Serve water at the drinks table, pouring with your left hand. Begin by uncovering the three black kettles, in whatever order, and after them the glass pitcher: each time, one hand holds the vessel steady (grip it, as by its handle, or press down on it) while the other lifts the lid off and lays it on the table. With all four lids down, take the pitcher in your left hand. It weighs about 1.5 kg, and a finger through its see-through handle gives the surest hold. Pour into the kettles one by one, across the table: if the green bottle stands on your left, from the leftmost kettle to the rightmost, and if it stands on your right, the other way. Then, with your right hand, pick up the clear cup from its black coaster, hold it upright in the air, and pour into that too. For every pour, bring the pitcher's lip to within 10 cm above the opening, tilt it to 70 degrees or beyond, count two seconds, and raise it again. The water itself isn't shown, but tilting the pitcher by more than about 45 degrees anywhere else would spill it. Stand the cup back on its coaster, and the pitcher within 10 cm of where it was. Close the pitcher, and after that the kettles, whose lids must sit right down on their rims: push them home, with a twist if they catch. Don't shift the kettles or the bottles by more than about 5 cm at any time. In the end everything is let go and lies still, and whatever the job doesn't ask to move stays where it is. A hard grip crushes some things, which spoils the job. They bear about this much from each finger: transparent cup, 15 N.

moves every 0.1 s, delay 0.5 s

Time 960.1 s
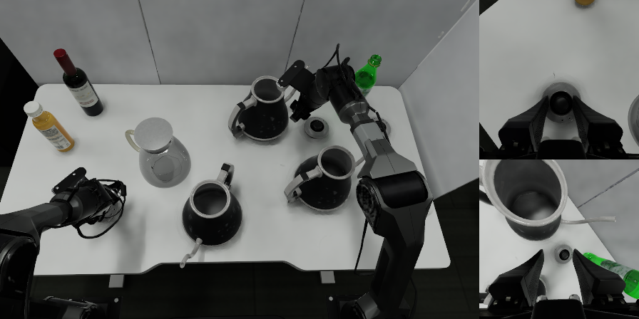C564 R550678386492591540567475570049 L414706321471593523563500578042

R505511501499510507500 L501502498
R502507499500505504500 L501502498
R500505498500503502500 L501502498
R501505498 L501502498
R501504498 L501502498
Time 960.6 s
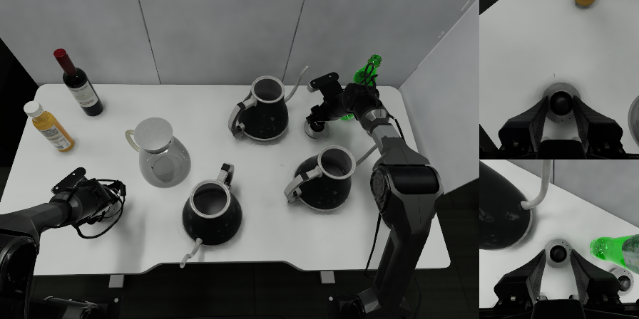C564 R566695391485590542590495542043 L414706321471593523563500578042

R501503497 L501502498
R501502498 L501502498
L501502498
L501502499
L501502498
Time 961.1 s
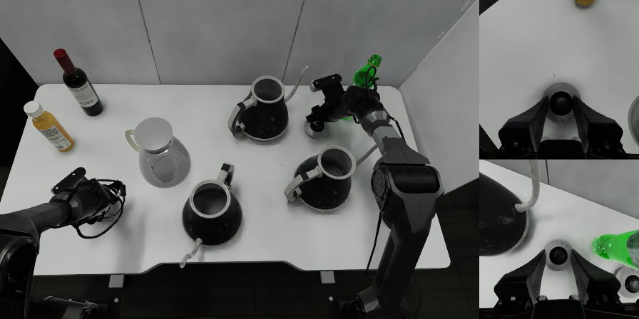C564 R566696392484589543593498538043 L414706321471593523563500578042

L501502498
L501502498
L501502498
R501504499 L501502498
R501508499 L501502498
